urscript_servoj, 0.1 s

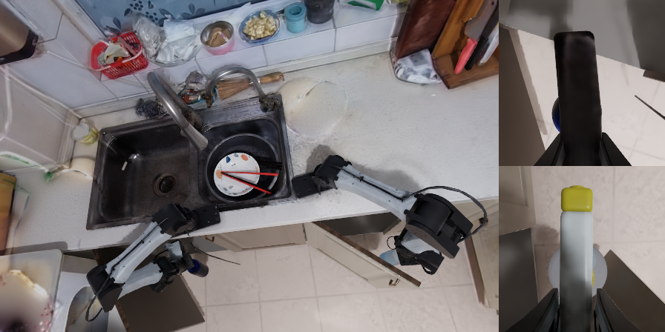R joints -143 164 66 20 -9 -41, -264 -459 -293, -7 -24 -97, -98 20 2, 25. L joints 119 181 58 29 17 111, -48 418 -353, 28 9 -96, 15 -99 -4, 23. Camera -302 -101 928, 42 9 -90, -24 -95 -21
servoj([-2.4981, 2.8671, 1.1597, 0.3420, -0.1529, -0.7090]) # right
rq_move(191) # right
servoj([2.0685, 3.1519, 1.0114, 0.5029, 0.2944, 1.9336]) # left
rq_move(195) # left

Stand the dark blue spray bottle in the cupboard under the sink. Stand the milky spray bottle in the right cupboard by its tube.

servoj([-2.5088, 2.9819, 1.1473, 0.4399, -0.1583, -0.7385]) # right
rq_move(255) # right
servoj([1.9530, 3.2902, 1.0350, 0.5209, 0.3859, 1.9223]) # left
rq_move(255) # left
